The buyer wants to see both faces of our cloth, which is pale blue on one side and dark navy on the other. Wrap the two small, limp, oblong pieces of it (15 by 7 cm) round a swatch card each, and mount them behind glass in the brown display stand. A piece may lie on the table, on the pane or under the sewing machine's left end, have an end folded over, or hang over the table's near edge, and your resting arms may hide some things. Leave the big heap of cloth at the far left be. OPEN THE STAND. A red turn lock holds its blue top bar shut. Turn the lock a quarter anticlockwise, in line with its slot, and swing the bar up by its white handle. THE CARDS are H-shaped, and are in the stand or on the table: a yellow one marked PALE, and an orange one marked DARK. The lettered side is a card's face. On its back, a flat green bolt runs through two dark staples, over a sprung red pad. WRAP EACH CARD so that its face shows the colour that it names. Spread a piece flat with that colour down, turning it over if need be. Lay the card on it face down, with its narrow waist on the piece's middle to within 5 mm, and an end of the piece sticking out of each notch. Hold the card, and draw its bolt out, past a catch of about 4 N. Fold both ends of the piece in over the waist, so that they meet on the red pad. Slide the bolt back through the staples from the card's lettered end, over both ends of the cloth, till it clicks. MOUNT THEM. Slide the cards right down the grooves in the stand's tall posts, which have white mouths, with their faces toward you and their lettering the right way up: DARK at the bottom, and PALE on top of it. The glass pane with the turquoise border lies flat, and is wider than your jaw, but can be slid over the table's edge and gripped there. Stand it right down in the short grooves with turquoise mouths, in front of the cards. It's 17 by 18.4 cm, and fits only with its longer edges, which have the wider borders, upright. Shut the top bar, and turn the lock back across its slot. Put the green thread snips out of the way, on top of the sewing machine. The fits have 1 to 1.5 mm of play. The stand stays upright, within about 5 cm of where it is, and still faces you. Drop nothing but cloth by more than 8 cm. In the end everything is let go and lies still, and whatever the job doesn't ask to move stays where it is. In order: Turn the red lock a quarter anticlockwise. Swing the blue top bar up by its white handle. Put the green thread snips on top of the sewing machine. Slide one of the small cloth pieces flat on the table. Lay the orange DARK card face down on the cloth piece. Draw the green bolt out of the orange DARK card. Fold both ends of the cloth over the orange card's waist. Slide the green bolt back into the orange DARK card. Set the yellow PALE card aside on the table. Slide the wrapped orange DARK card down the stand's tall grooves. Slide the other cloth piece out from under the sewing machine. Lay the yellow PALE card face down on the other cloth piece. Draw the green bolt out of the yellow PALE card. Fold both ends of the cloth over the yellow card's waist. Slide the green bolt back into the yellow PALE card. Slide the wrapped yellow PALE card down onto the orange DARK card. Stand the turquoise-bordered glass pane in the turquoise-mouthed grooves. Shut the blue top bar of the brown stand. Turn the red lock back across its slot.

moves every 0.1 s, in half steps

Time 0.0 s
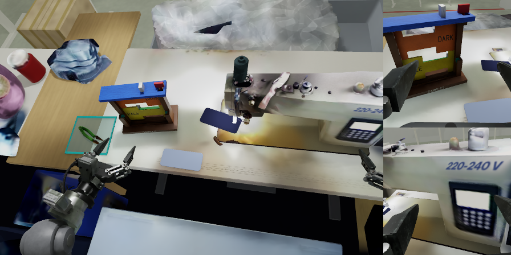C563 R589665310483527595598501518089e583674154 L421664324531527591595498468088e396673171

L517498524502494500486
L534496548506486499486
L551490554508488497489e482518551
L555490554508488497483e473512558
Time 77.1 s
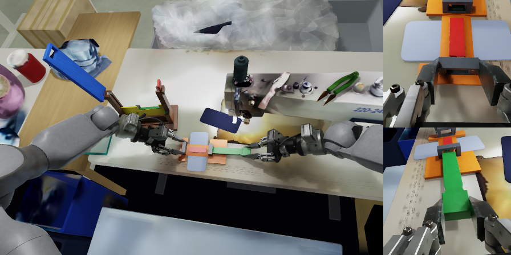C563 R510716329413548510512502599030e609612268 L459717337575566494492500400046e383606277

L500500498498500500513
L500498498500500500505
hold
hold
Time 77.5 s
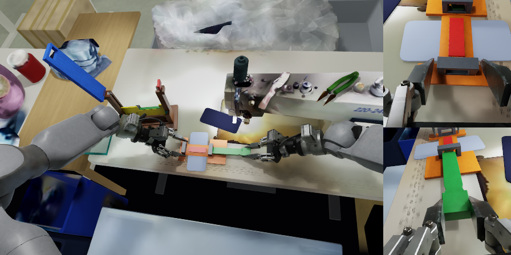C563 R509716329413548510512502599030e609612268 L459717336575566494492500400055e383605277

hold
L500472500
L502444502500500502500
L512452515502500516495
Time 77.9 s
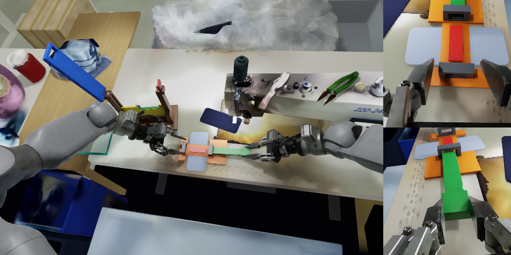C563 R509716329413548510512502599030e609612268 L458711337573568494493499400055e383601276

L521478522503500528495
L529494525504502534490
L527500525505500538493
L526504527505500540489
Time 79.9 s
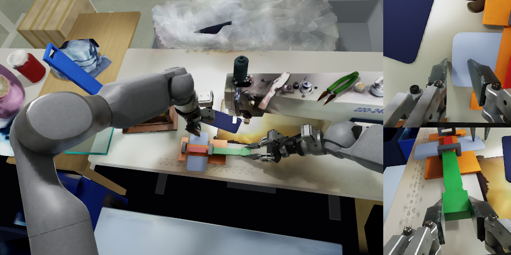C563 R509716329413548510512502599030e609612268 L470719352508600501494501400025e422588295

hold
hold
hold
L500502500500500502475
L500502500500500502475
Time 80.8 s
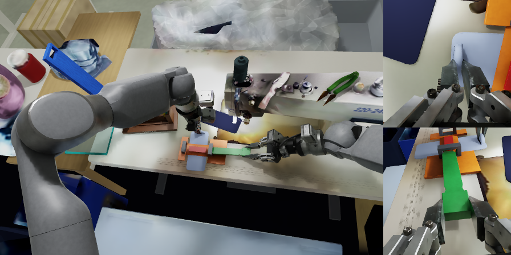C563 R509716329413548510512502599030e609612268 L470719353508600501494502400008e422587295

L500482496
L499462494
L500452484
L501456474
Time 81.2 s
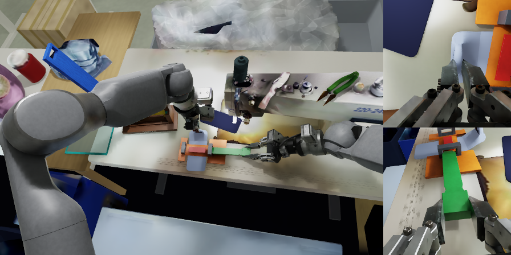C563 R509716329413548510512502599030e609612268 L470713351507600501494502400008e420584293

L502472464
L502484466
L502490468
L502494480
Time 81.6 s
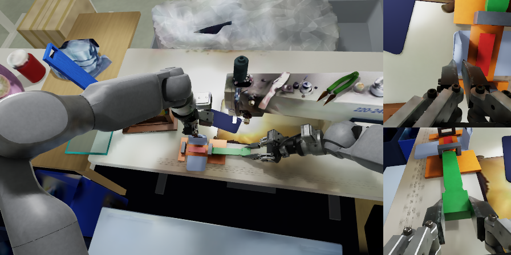C563 R509716329413548510512502599030e609612268 L469710345507600501494502400008e417580290

L502498486
L502500486
L502500482e505486495
L500500484e507484495
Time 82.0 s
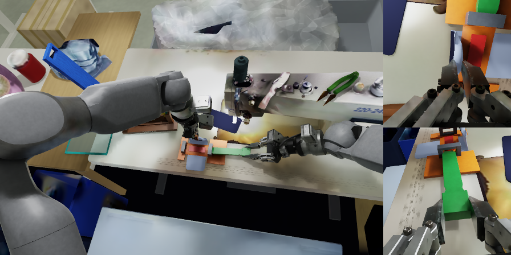C563 R509716329413548510512502599030e609612268 L469710342508600501494502400008e417578290

L498502484
L500504484
L501502488
L501498494
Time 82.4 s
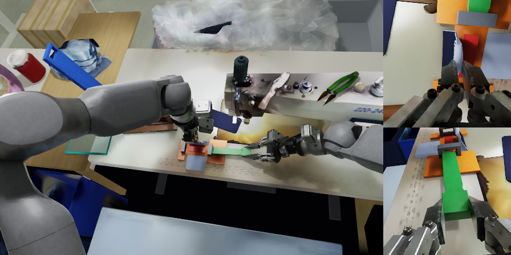C563 R509716329413548510512502599030e609612268 L469711340508600501494502400008e417577289

hold
hold
hold
L502498500500500500516
L500498500500500500516
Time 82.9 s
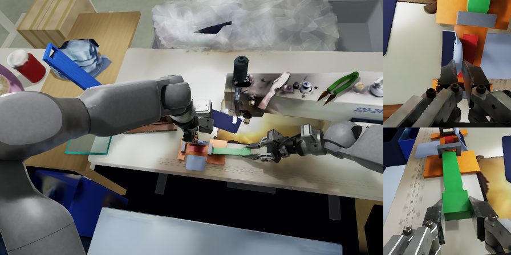C563 R509716329413548510512502599030e609612268 L469711340508600501494502400009e417577289

L500498500500500500514
L500500500500500500505
hold
hold
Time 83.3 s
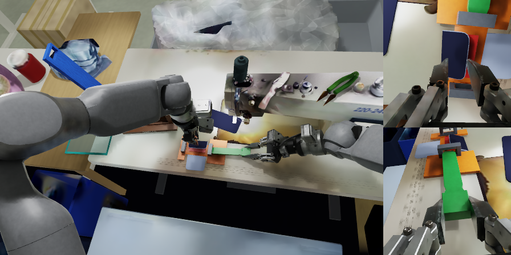C563 R509716329413548510512502599030e609612268 L469711340508600501494502400023e416577289

hold
L497484476
L496466454
L496482438
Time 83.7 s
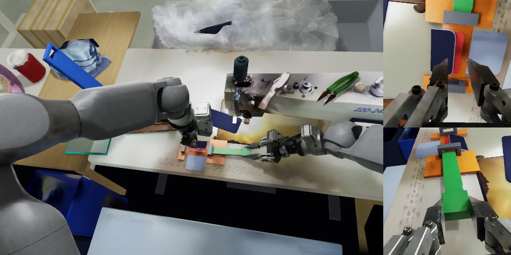C563 R509716329413548510512502599030e609612268 L468707335507600502494502400023e414574286

L495510430e490474481
L495524426e499480488
L492514453
L496516464
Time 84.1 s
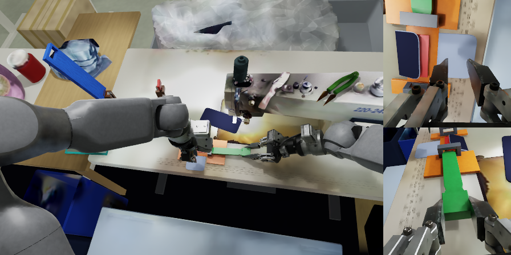C563 R509716329413548510512502599030e609612268 L468710324508600501494501400023e413570284

L496520470
L496522466e516490500
L496520470e524486501
L494508487
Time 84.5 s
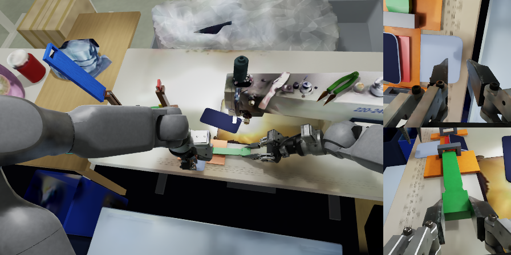C563 R509716329413548510512502599030e609612268 L467714318508600501494502400023e415569284

L498510496
L500514502
L500518500e521500507
L500516502e523498507
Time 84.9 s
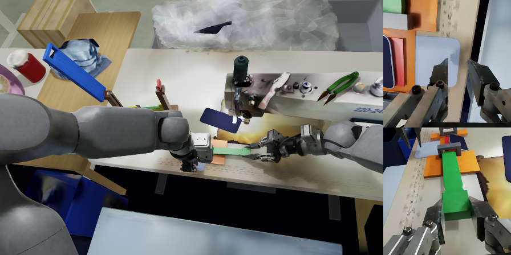C563 R509716329413548510512502599030e609612268 L467717317508600501494501400023e416570285

L496514502
L499514504
L498512502
L500506502
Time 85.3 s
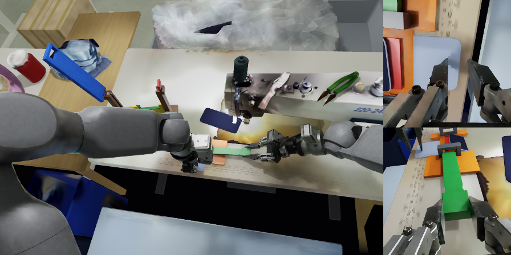C563 R509716329413548510512502599030e609612268 L467719317508600501494501400023e418571286

L500502504
hold
hold
L500502502500500500477
L500500502500500500477
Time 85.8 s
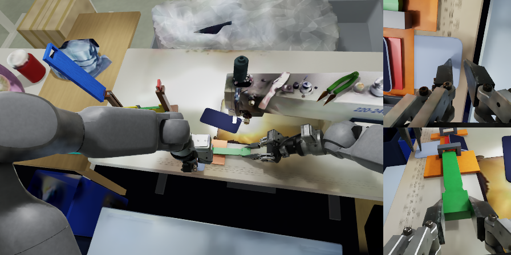C563 R509716329413548510512502599030e609612268 L467719318508600501494502400012e418571286

L500500500500500500485
L500500500500500500492
L500500500500500500492
L500500500500500500492
L500480502
L501462506
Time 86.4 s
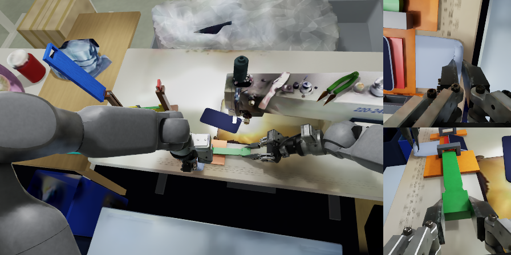C563 R509716329413548510512502599030e609612268 L467717318507600501494501400008e418570286

L502454520
L503458528
L503472538
L505482540
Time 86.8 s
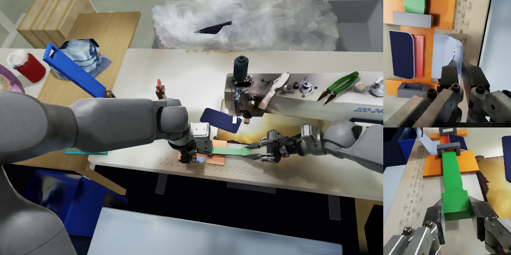C563 R509716329413548510512502599030e609612268 L467710323508600501494501400008e418566284

L504490534
L502496518
L502500514
L502504514
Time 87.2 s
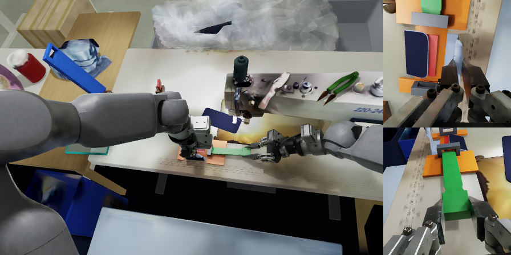C563 R509716329413548510512502599030e609612268 L468710327508600501494502400008e420567284

L502504518
L502504516
L502504516
L502504514
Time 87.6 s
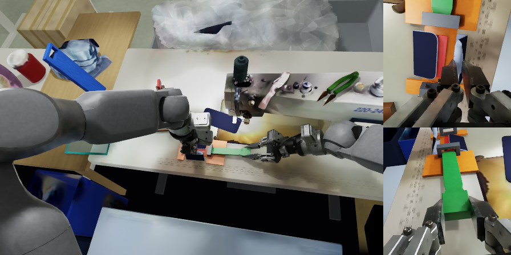C563 R509716329413548510512502599030e609612268 L468710330508600501494502400008e421568286

L501502510
L500500504
hold
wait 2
L500500500500500500516
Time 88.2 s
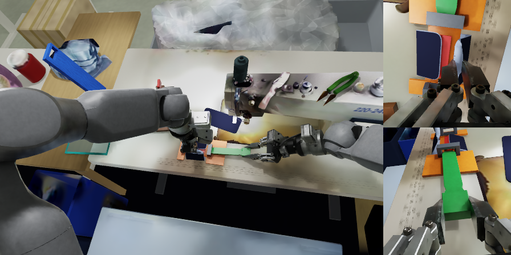C563 R509716329413548510512502599030e609612268 L468711331508600501494502400009e421568286

L500500500500500500516
L500500500500500500514
L500500500500500500505
hold
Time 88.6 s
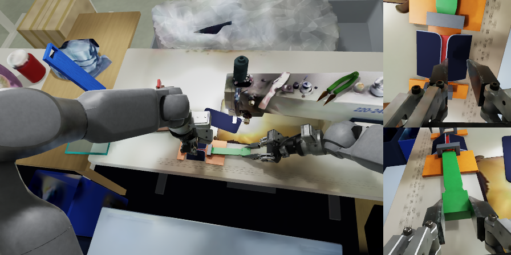C563 R509716329413548510512502599030e609612268 L468711331508600501494502400023e421568286

hold
hold
L503482512500500498500
L507464523500500496500
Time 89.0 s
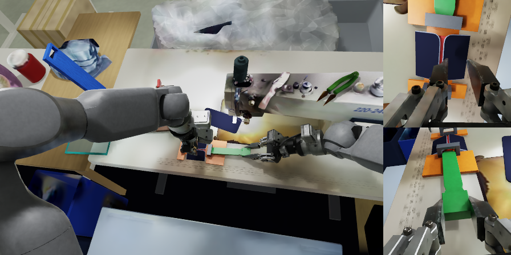C563 R509716329413548510512502599030e609612268 L469709331508600500494500400023e420569286

L513470527502500482509
L518488518501500472508e437522492
L513504504496500468513
L520508500496502466509
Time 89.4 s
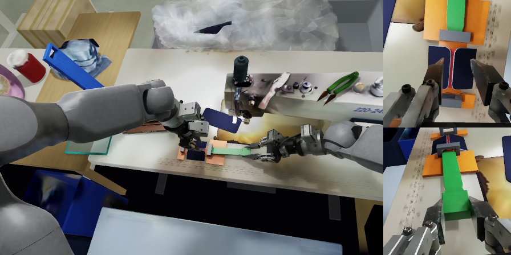C563 R509716329413548510512502599030e609612268 L473707334528596499492501400034e410572284

L519508504498500466513
L518508502496500466509
L516508502496500470513
L512508503497500474510
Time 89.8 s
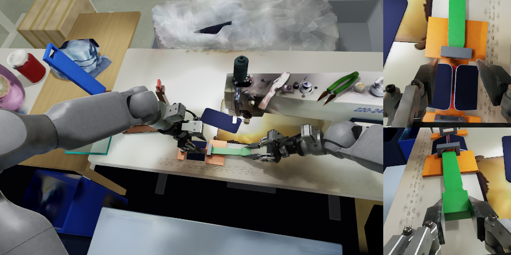C563 R509716329413548510512502599030e609612268 L477708334549587496492500400048e401581283

L512504503497500478506
L510504503497500478509
L512504503499500476508
L510506503497500478506
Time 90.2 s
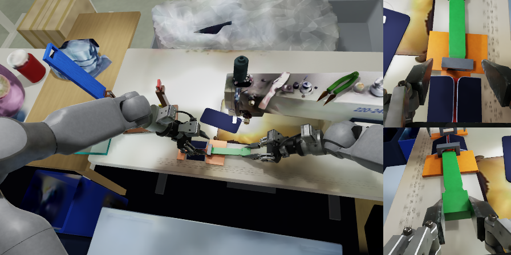C563 R509716329413548510512502599030e609612268 L480709334562578494490500400058e396587283

L504506501499498488500
L501502506
hold
hold
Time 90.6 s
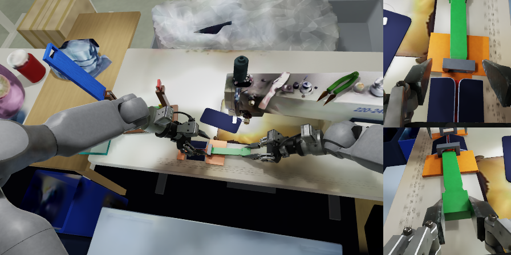C563 R509716329413548510512502599030e609612268 L480709334565576495491500400059e395590283

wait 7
L502512498500504500500
L502522498500506500500
L500526498498506502500
L498516500
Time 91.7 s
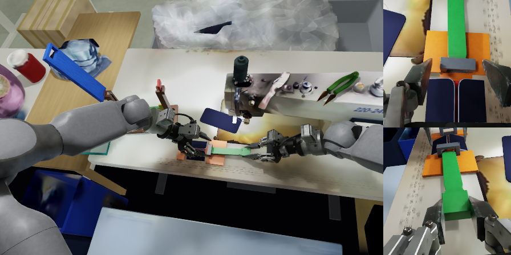C563 R509716329413548510512502599030e609612268 L481713333565576493488500401059e396592285

L500512502500504502500
L500514502
L502516500500504500500
L500518500
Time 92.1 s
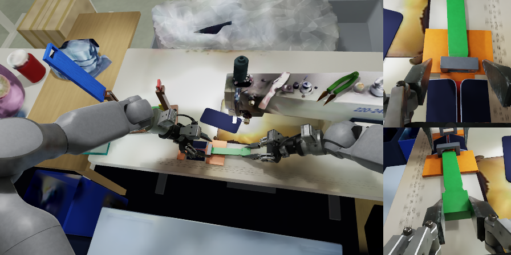C563 R509716329413548510512502599030e609612268 L481715334564576491486500401059e398593286

L498518500500504502500
L498512500
L500504502
hold
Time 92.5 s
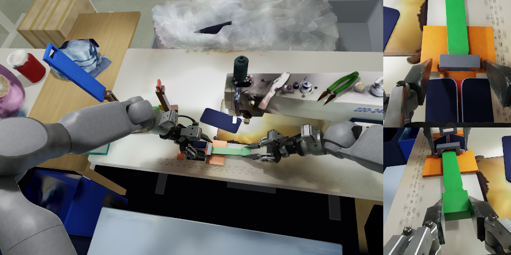C563 R509716329413548510512502599030e609612268 L481717333564576491485500401059e399594287

hold
hold
L498502500500500500460
L498502500500500500460
L498500500500500500460
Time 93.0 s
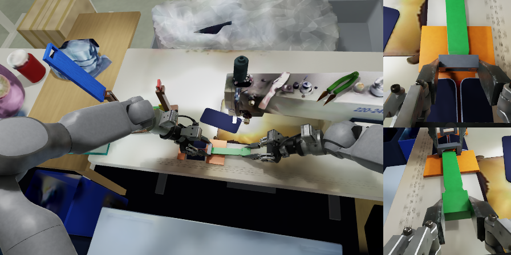C563 R509716329413548510512502599030e609612268 L481717334564576490485500401042e399594287

L498500500500500500460
L498500500500500500460
L500500500500500500460
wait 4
R490498497502506502490 L500502500
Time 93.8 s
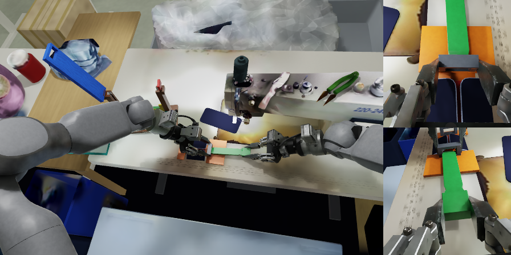C563 R509716329413548511513502599030e609612268 L481717334564576490485500401042e399594287

R479494495506514501490
R471492492502510502490
R471490497
R474492503
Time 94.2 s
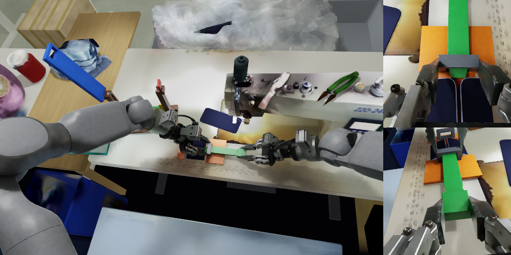C563 R506716329414548516519500598030e610611268 L481717334564576491485501401042e399594287

R482492502
R484492502
R480492502
R476492503
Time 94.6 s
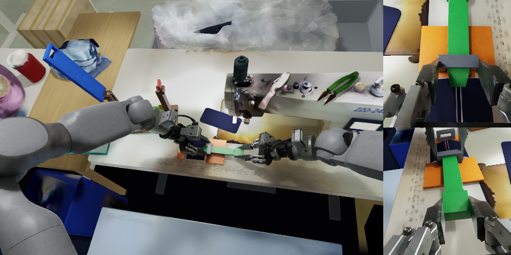C563 R503716329414548516519500598030e609611269 L481717334564576491485501401042e399594287

R476492503
R476492503
R482492502
R488492501
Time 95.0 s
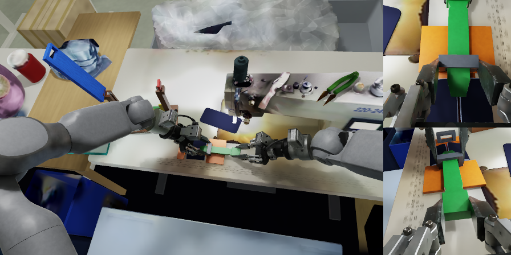C563 R501716329414548516519500598030e607612270 L481717334564576491485501401042e399594287

R490492501
R490492501
R492492501
R492492501
R492492501
R492494501
R492494501
R494492501
R494492501
R494492501
R488494501
R482496504
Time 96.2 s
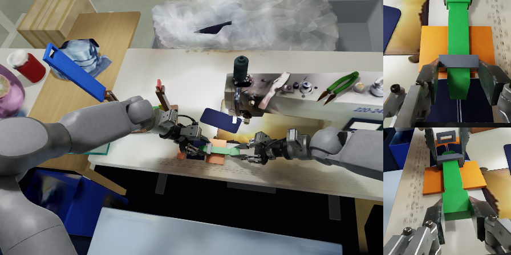C563 R499716330414548516519500598030e607612270 L481717334564576491485501401042e399594287

R480496504
R484500504
R484500504
R488500503
